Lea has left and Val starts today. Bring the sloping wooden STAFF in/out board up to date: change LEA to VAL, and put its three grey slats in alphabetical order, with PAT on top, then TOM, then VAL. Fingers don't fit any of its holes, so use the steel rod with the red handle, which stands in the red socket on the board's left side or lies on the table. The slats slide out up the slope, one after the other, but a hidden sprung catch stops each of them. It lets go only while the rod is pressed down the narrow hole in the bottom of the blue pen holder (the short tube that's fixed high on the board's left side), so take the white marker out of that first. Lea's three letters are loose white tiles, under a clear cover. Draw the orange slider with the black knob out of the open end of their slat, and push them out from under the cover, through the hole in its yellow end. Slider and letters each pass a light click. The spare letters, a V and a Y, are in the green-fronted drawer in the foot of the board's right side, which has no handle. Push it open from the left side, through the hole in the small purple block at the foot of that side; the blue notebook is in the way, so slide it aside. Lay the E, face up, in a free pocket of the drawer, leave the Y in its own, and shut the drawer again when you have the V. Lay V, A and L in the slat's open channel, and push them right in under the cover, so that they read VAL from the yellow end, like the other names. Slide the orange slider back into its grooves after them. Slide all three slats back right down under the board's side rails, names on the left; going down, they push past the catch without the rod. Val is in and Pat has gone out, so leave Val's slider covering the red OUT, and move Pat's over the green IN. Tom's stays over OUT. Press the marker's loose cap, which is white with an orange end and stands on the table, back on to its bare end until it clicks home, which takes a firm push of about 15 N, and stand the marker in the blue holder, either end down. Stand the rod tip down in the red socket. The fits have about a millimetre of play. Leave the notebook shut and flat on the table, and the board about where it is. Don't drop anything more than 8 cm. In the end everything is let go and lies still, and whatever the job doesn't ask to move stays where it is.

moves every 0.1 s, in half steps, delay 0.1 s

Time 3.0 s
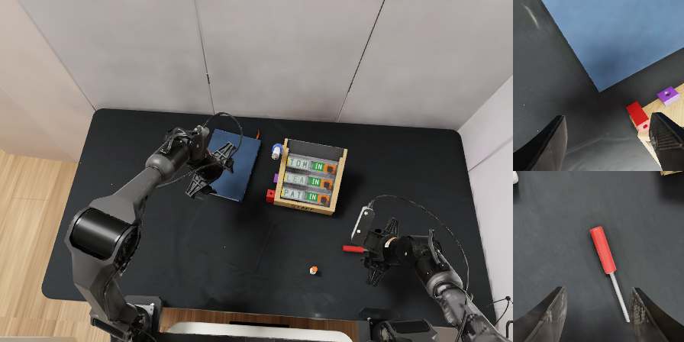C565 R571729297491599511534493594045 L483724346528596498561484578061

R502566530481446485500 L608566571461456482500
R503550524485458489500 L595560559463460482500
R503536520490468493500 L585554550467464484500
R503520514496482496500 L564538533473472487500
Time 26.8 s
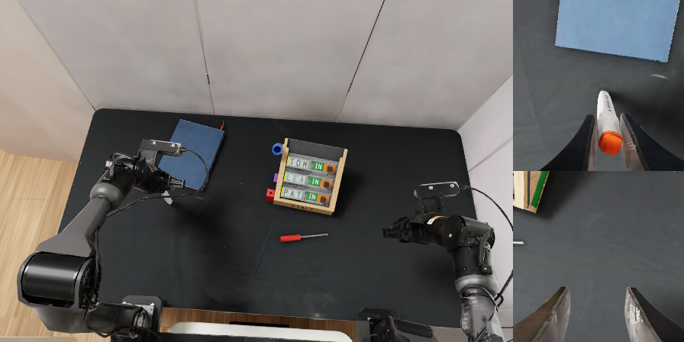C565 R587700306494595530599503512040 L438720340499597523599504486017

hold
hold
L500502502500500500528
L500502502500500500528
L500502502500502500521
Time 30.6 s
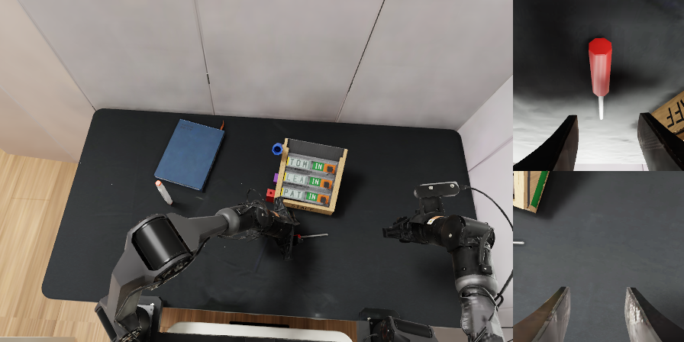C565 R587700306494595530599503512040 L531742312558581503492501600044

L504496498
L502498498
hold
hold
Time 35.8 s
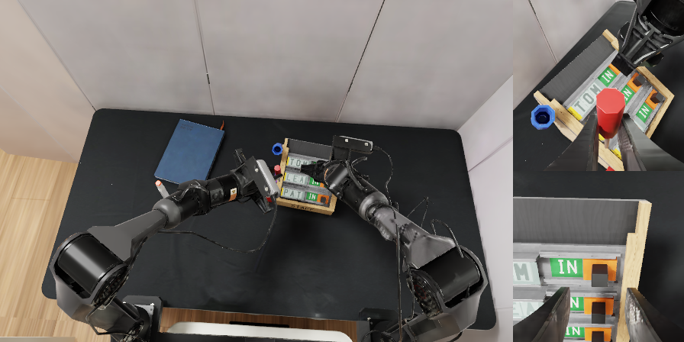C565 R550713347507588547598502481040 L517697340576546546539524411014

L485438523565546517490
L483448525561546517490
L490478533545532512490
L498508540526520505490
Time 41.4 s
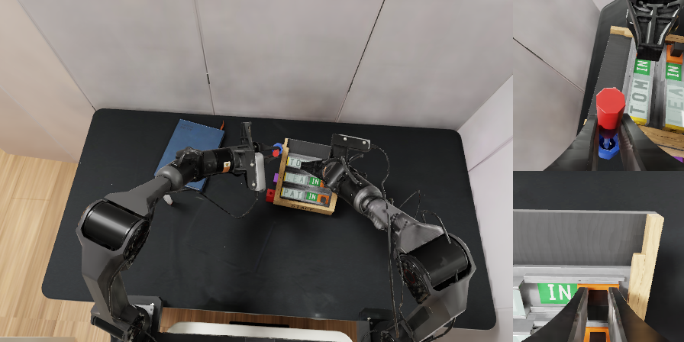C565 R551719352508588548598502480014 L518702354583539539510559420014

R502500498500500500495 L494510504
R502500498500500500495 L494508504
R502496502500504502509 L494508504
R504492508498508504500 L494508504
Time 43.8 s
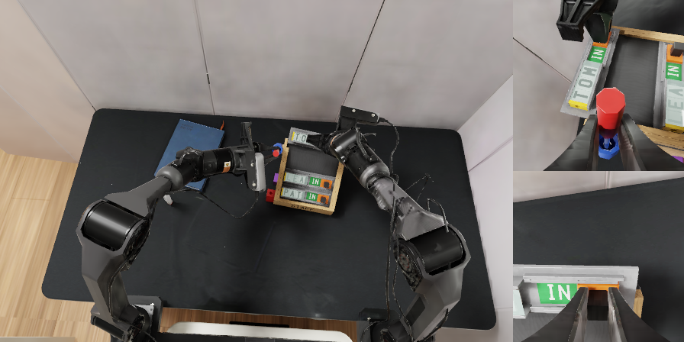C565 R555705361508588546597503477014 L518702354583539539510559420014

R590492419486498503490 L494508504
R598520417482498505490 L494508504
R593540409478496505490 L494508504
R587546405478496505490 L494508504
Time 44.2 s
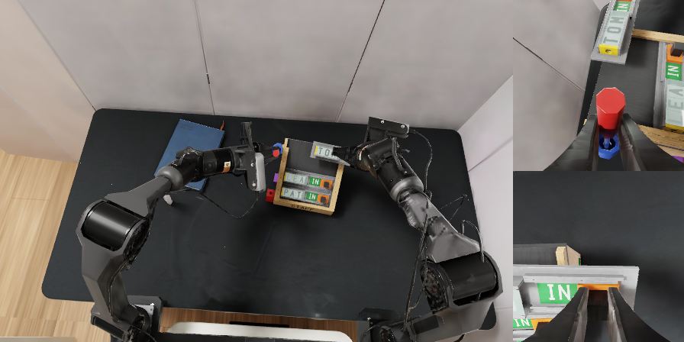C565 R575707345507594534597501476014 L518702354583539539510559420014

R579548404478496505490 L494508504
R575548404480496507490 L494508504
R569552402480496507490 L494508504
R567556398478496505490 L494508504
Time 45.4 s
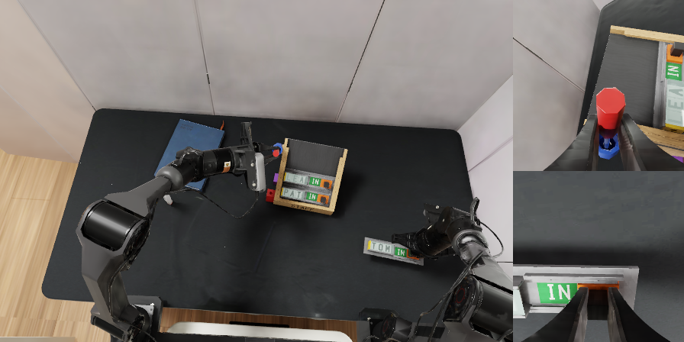C565 R605736293495599489598502479014 L518702354583539539510559420014

R501566488 L494508504
R500546498 L494508504
R500524500 L494508504
R498514498 L494508504
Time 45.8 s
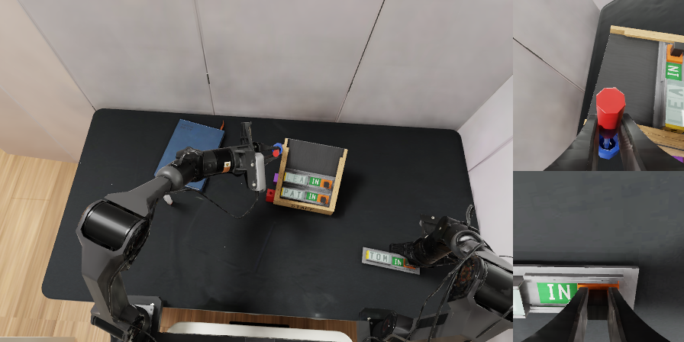C565 R605744292495599489598503479014 L518702354583539539510559420014

R498510496 L494508504
R496508494 L494508504
R496508494 L494508504
R496508494 L494508504
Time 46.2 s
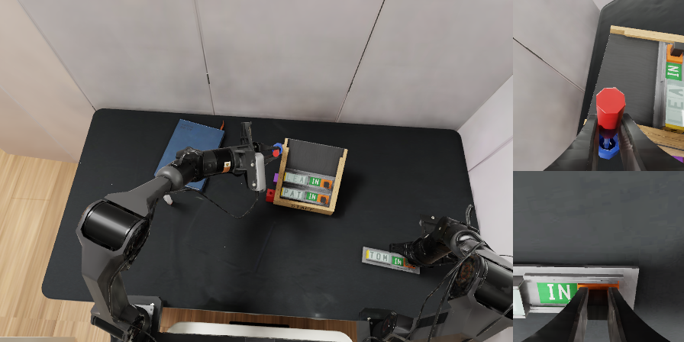C565 R605744292495599489598503479014 L518702354583539539510559420014

R496508496 L494508504
R498504498 L494508504
L494508504
L494508504
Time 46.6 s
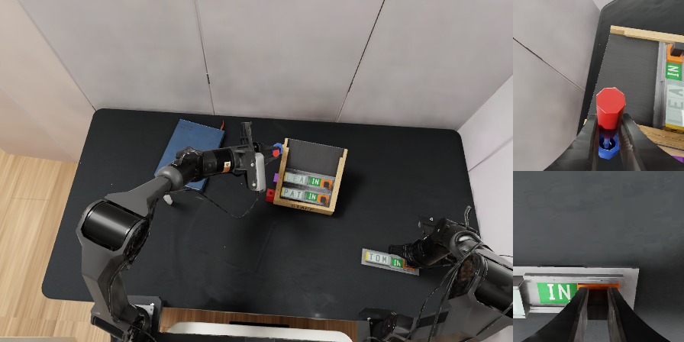C565 R605745291495599489598503479014 L518702354583539539510559420014

L494508504
R500500500500500500514 L494508504
R500500500500500500511 L494508504
R500500500500500500508 L494508504
L494508504
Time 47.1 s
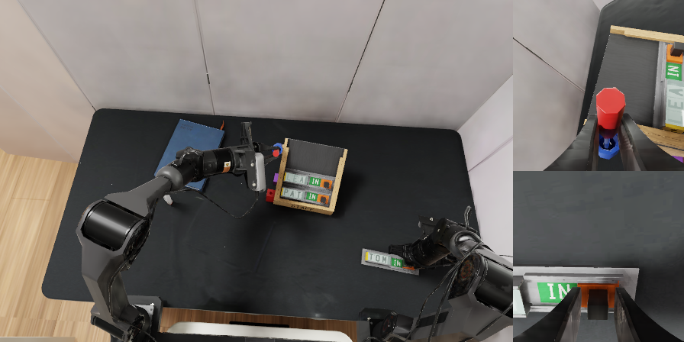C565 R605745291495599489598503479024 L518702354583539539510559420014

L494508504
L494508504
R492470508502502498514 L494508504
R485442519504502498514 L494508504
R455432550514502493507 L494508504
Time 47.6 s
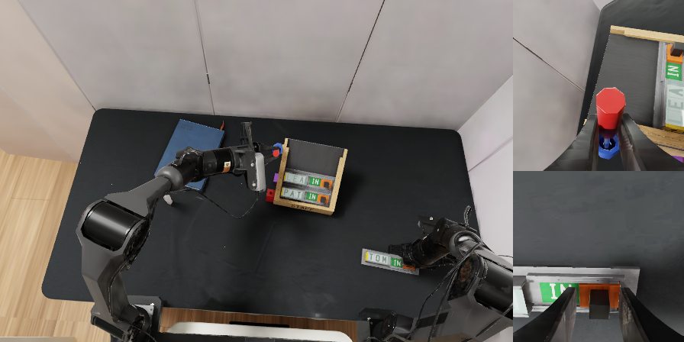C565 R604743293496599490598502481037 L518702354583539539510559420014

R428436578521502489500 L494508504
R407444591527504489500 L494508504
R399444593532506490500 L494508504
R395444594534506492500 L494508504
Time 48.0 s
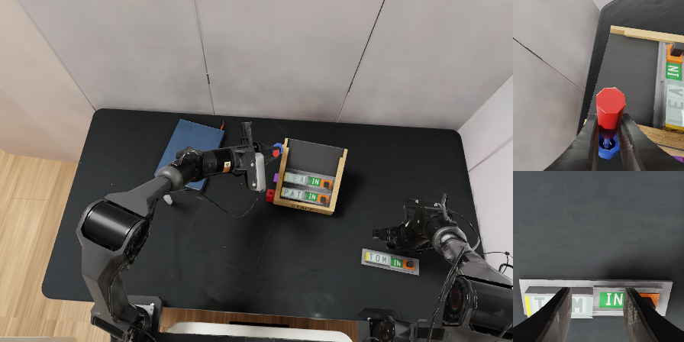C565 R588733307503600504598498482037 L518702354583539539510559420014

R393442592536506494500 L494508504
R389442592538506496500 L494508504
R387442594540506498500 L494508504
R385446594542504500500 L494508504
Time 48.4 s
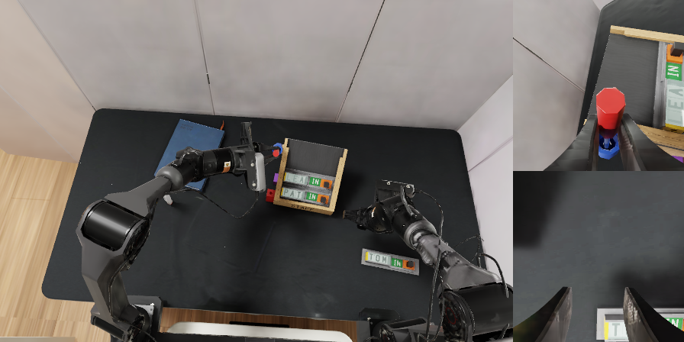C565 R569725321507597523598498481037 L518702354583539539510559420014

R385450592540504502500 L494508504
R396460583536502502500 L494508504
R408466577532502502500 L494508504
R431474560526502501500 L494508504
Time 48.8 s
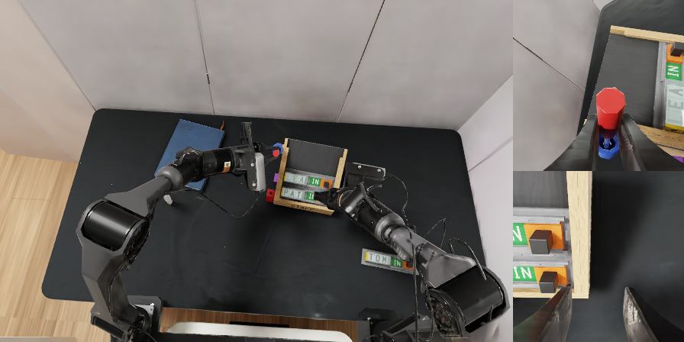C565 R554720332507592539598500481037 L518702354583539539510559420014

R448480547520504501500 L494508504
R471486530512504501500 L494508504
R485490519506502502500 L494508504
R495490510 L494508504
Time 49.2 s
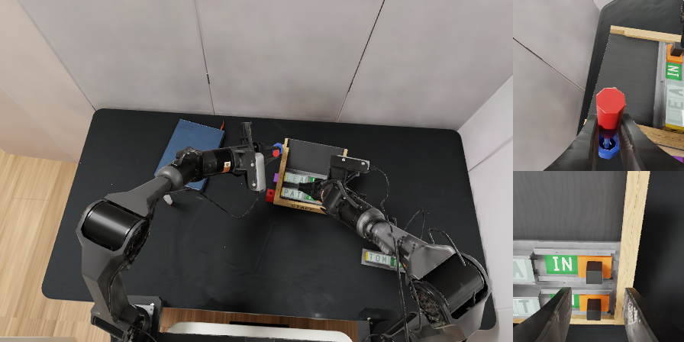C565 R549719337508589546598501480037 L518702354583539539510559420014

R496490508 L494508504
R496492506 L494508504
R496492506 L494508504
R498492506 L494508504
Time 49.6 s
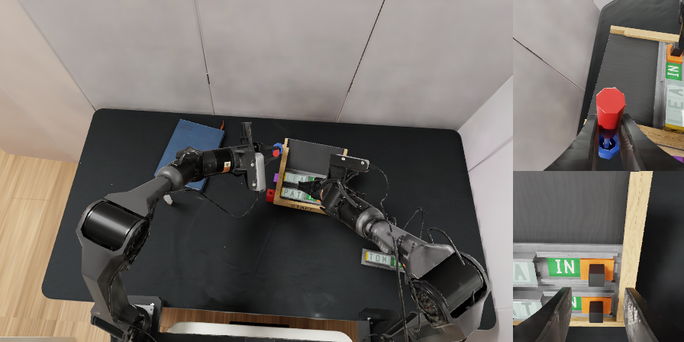C565 R548719338508588546598502480037 L518702354583539539510559420014

R498496504 L494508504
L494508504
L494508504
L494508504
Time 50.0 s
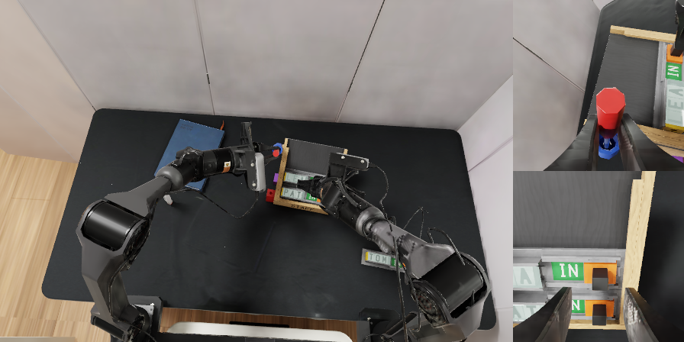C565 R548718338507588547598502480037 L518702354583539539510559420014

R506516508500502500485 L494508504
R511532515502502498485 L494508504
R509540524502502500492 L494508504
R509544526 L494508504
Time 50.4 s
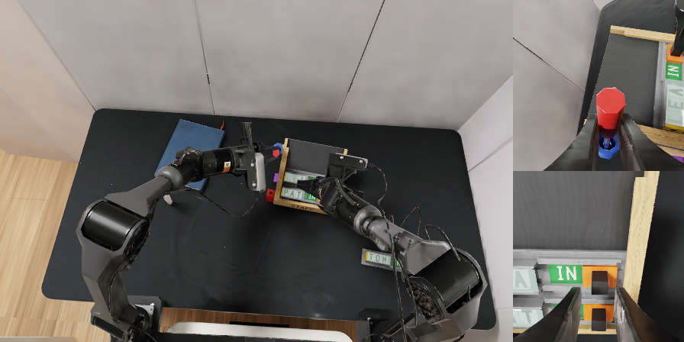C565 R549723341509588547598501480023 L518702354583539539510559420014

R507530516 L494508504
R504516508 L494508504
R502506502 L494508504
R502504500 L494508504
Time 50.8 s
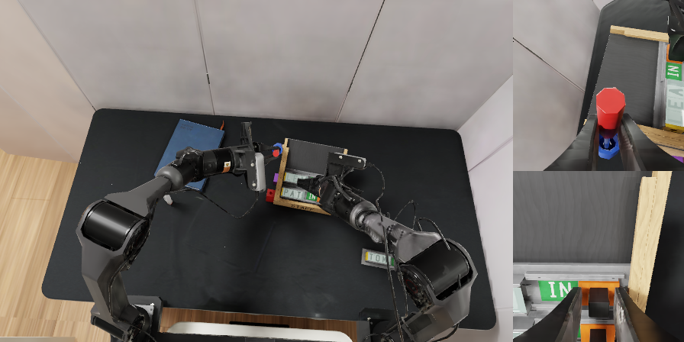C565 R549725342508588547598501480023 L518702354583539539510559420014

R502504498 L494508504
R502504500 L494508504
R502504498 L494508504
R502504498 L494508504
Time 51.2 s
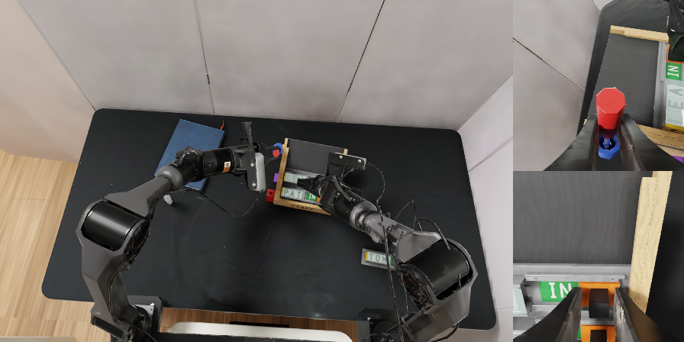C565 R549725342508588547598502480023 L518702354583539539510559420014

L494508504
L494508504
L494508504
R500500500500500500495 L494508504
R500500500500500500495 L494508504
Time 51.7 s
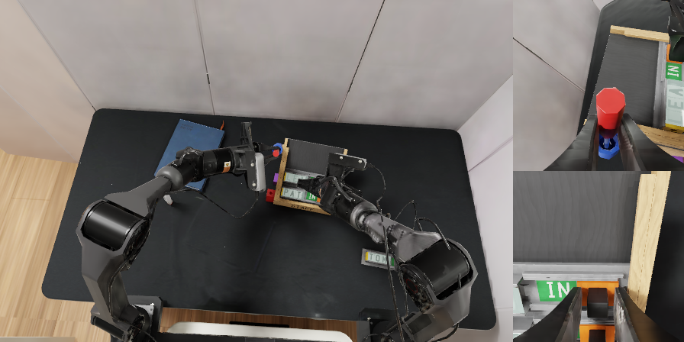C565 R549726342508588547598502480021 L518702354583539539510559420014

R500500500500500500495 L494508504
R500500500500500500495 L494508504
R500500500500500500495 L494508504
R500500500500500500495 L494508504
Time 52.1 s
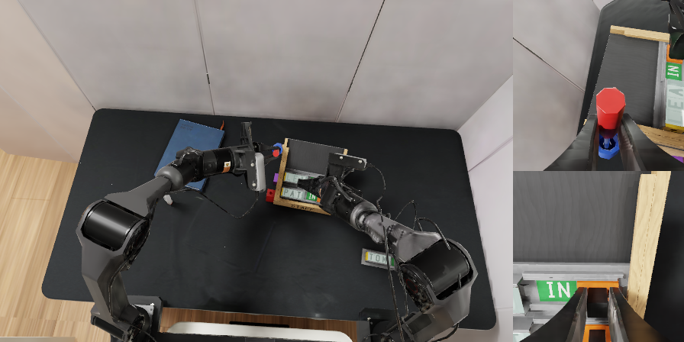C565 R549726342508588547598502480014 L518702354583539539510559420014

R500500500500500500495 L494508504
R500500500500500500495 L494508504
R500500500500500500495 L494508504
R502496504500504502509 L494508504
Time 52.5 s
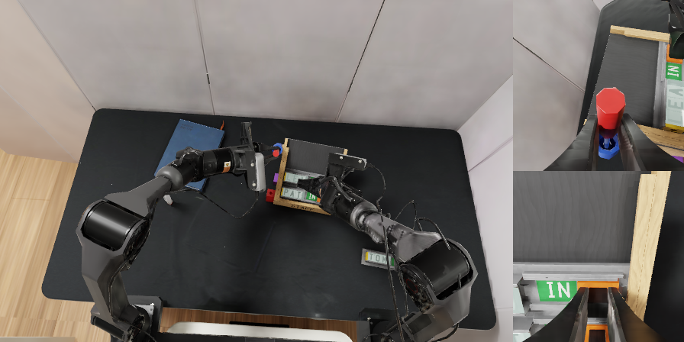C565 R549726342508588547598502480013 L518702354583540539510559420014

R505490510500506504500 L494508504
R510474530500506504500 L494508504
R515460549 L494508504
R517450563 L494508504
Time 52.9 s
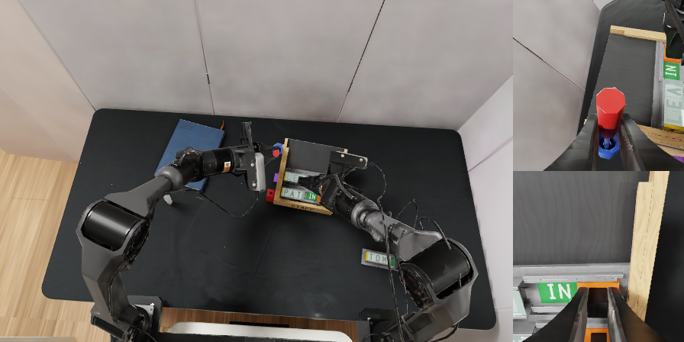C565 R550723345507588547597504478014 L518702354583540539510559420014

R517446567 L494508504
R519446565 L494508504
R519446563 L494508504
R519448563 L494508504
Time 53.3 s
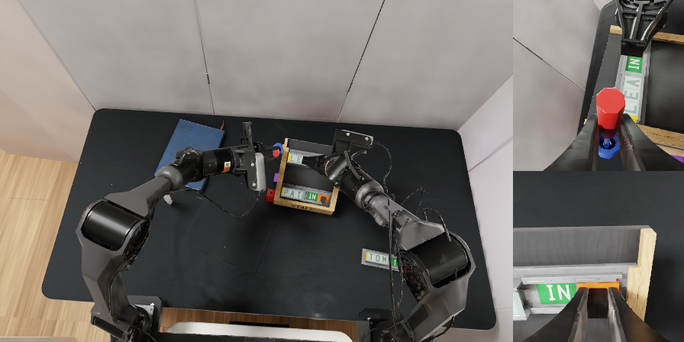C565 R552715356507588547597504477014 L518702354583540539510559420014

R519446563 L494508504
R514462541 L494508504
R509478522 L494508504
R504490506 L494508504
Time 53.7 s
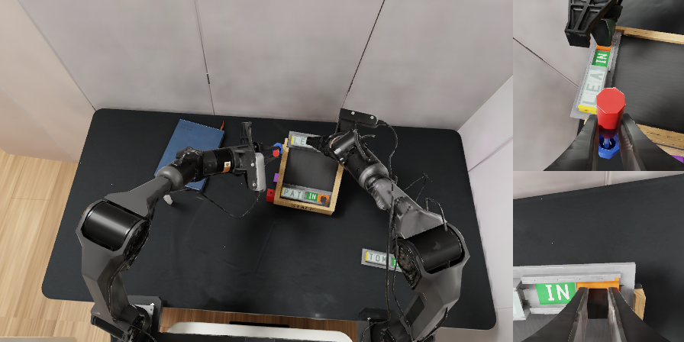C565 R554710364507588547597504477014 L518702354583540539510559420014

R502494502 L494508504
R502494502 L494508504
R502494502 L494508504
R502494502 L494508504
R502494502 L494508504
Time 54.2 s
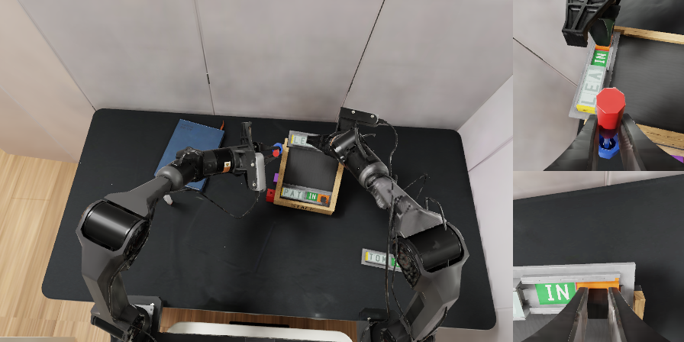C565 R554710364507588546597504477014 L518702354583540539510559420014

R502494502 L494508504
R502496502 L494508504
L494508504
L494508504
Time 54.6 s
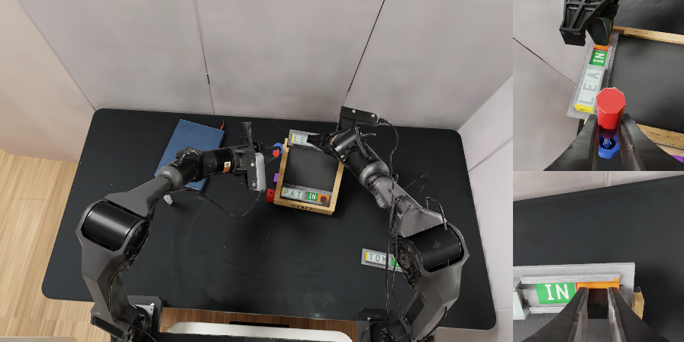C565 R554709364507588546597504477014 L518702354583540539510559420014

L494508504
R495478484502500500490 L494508504
R490458468 L494508504
R505460438496500500488 L494508504
R520472415488498503488 L494508504
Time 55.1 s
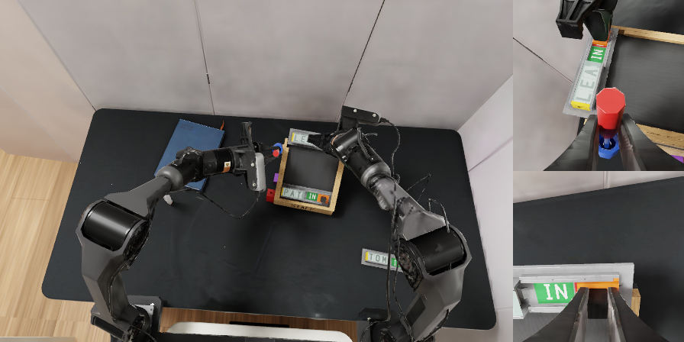C565 R555705361508588547597504476013 L518702354583540539510559420014

R502516390476498505488 L494508504
R476554377468496510490 L494508504
R463574370463498512490 L494508504
R457580366461498512490 L494508504
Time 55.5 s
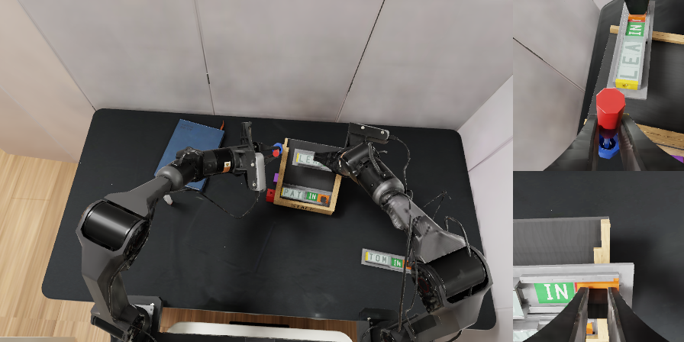C565 R556711343505595532597503476013 L518702354583540539510559420014

R455578366463498512490 L494508504
R455576366463498512490 L494508504
R455578368462498510490 L494508504
R455578370462498510490 L494508504
